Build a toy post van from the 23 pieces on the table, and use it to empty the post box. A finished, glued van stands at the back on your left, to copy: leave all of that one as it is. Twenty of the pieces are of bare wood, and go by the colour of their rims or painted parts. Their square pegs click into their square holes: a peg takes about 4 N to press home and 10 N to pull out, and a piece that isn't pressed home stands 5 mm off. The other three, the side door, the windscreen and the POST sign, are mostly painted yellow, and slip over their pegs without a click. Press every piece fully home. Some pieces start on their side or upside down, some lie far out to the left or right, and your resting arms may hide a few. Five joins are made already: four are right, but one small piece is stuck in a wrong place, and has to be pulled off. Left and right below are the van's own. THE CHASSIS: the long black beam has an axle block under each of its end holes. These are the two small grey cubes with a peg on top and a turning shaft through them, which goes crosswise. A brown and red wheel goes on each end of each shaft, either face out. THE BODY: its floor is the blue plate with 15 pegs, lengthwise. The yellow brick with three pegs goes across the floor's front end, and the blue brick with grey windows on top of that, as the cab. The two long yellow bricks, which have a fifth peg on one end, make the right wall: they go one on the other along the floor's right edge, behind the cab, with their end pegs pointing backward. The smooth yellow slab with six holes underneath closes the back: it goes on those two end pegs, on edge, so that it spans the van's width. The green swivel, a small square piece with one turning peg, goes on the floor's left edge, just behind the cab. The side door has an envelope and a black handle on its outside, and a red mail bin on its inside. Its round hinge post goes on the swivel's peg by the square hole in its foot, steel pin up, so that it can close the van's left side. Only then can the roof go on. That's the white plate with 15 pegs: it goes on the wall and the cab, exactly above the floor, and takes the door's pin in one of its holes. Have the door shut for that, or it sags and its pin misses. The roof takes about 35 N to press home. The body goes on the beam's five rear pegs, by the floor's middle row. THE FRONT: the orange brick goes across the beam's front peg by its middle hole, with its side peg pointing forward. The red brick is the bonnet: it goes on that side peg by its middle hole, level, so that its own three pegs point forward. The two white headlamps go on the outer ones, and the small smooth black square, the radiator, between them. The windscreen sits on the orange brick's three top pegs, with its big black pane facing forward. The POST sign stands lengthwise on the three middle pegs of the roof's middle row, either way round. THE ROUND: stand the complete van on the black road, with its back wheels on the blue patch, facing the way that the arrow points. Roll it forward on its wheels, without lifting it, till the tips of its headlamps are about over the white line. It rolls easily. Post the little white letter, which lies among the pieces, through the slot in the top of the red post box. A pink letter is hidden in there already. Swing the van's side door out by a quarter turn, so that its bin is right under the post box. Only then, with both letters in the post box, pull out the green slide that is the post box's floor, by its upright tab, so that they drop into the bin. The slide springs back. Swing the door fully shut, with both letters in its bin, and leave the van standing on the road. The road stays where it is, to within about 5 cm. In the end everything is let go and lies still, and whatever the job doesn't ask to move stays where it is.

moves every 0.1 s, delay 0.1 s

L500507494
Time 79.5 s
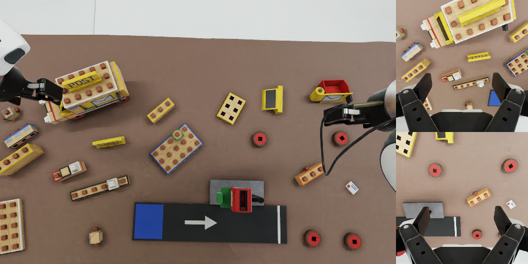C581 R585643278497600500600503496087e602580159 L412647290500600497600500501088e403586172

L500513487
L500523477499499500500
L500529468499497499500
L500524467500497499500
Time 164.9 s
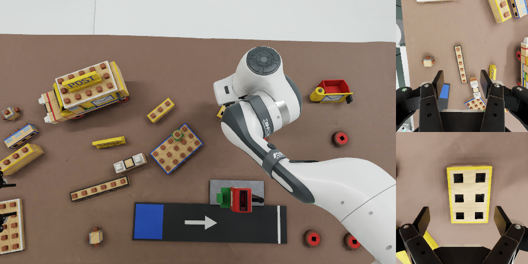C581 R536711305501600498414502551087e588611203 L400650235500600499487501599057e406581115

R495508512502497501500
R495506512502497501500
R495505512502497501500
R495505512502497501500
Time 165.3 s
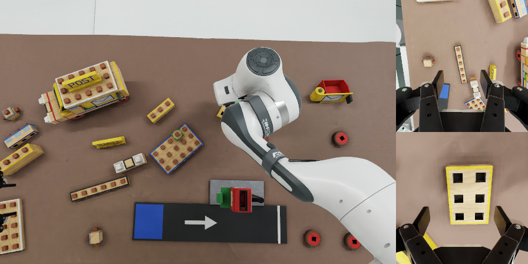C581 R536712305501600498414502551087e588612203 L400650235500600499487501599057e406581115

R495505511502497501500
R495505509
R496503505
R497501502
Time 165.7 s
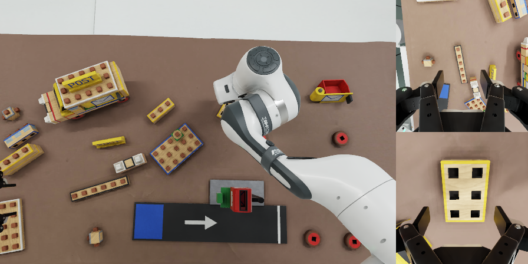C581 R536714308500600500413500549087e587614204 L400650235500600499487501599057e406581115

R498499500
R500498499
R501498499
R502499498
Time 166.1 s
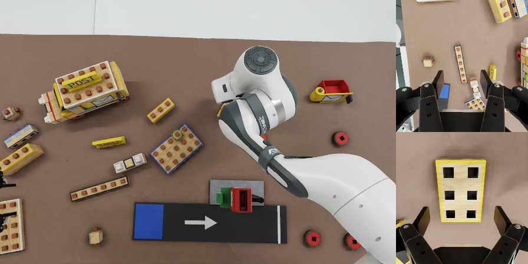C581 R535714308500600500413500549087e587614204 L400650235500600499487501599057e406581115

R501499498
R501499498
R501499497
R501499497
R501499497
R501499497
R501499497
R501499497
R501499497
R501499497
R501499497
R501499498
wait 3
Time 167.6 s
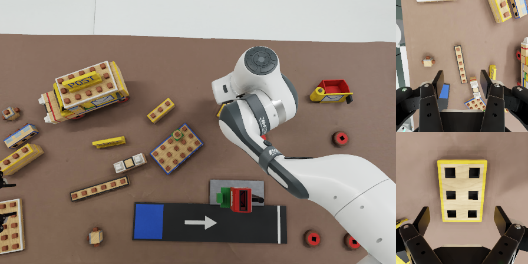C581 R535713308501600500412500548087e587614204 L400650235500600499487501599057e406581115

hold
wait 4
R498506500
R498511499
R498513500
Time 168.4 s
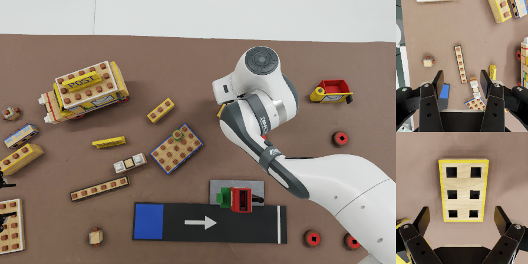C581 R536714308501600500413501549087e587614204 L400650235500600499487501599057e406581115

R498514501
R497514504
R497515506
R497514507
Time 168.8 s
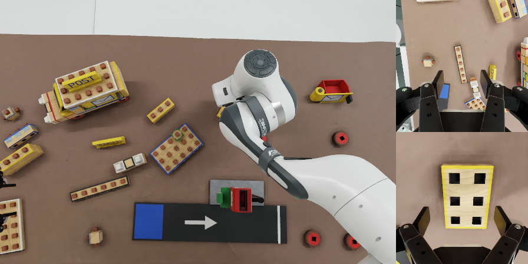C581 R536716306501600499412502548087e587614204 L400650235500600499487501599057e406581115

R497514507
R497515507
R497513507
R497511507
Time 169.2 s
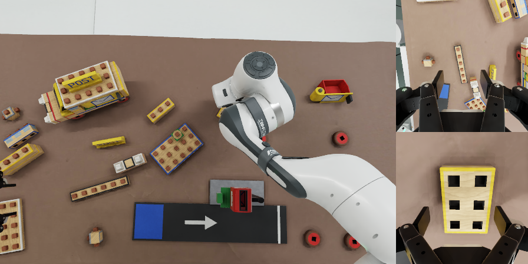C581 R536718306501600498412501548087e587615205 L400650235500600499487501599057e406581115

R498508508
R498507508
R498506507
R498504505
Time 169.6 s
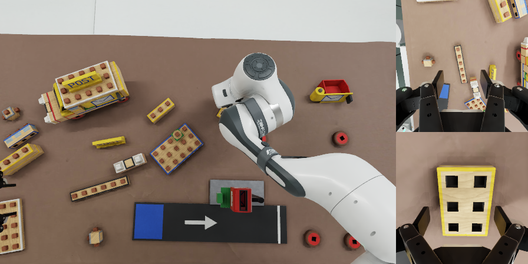C581 R535720306500600499412501548087e587616205 L400650235500600499487501599057e406581115

R499502504
R499499504
R499498504
R499498502
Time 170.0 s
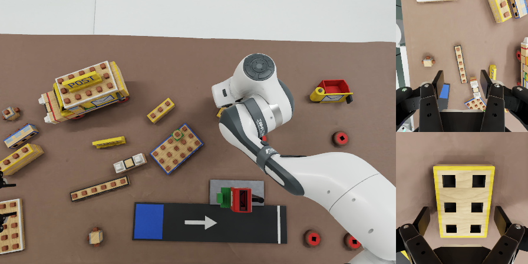C581 R535721308499600500413500549087e587616206 L400650235500600499487501599057e406581115

R500500501
hold
hold
hold
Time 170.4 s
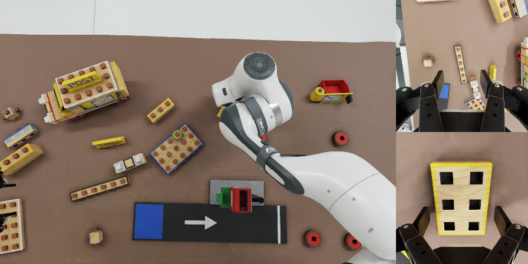C581 R535721308499600500413499549087e587617206 L400650235500600499487501599057e406581115

hold
R501499498
hold
hold
